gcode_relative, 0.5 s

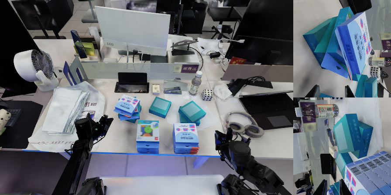R 208 -257 206, 90 6 -43, -43 1 -90, 14. L 319 264 148, 78 -39 -48, 29 -45 84, 29. Camera -99 62 858, 63 1 -77, -1 -100 -2

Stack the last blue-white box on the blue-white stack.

T1 G91 G1 X10.8 Y-18.8 Z8.9 A-0.7 B-0.1 C-0.3 S14.9
T2 G91 G1 X12.7 Y-8.2 Z-1.9 A-8.0 B3.5 C0.0 S21.3
